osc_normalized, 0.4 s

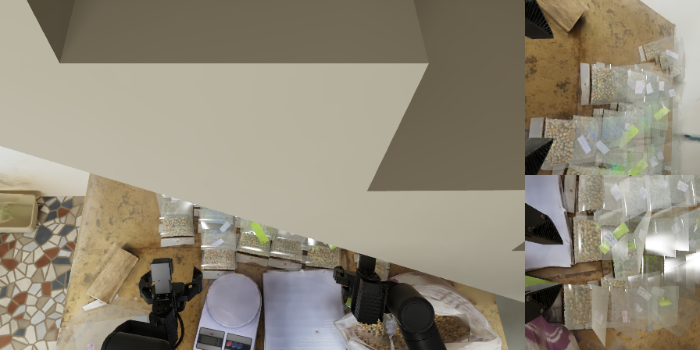R 418 -238 150, 49 -3 -87, -13 -99 -4, 48. L 424 233 139, 74 7 -67, 9 -100 0, 108. Camera 52 20 1359, 48 -1 -88, 1 -100 2

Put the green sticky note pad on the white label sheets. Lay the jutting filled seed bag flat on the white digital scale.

[0.025, -0.096, -0.308, 0.108, 0.432, -0.260, 0.27, 0.204, -0.418, -0.371, -0.036, 0.322, -0.144, -1.00]
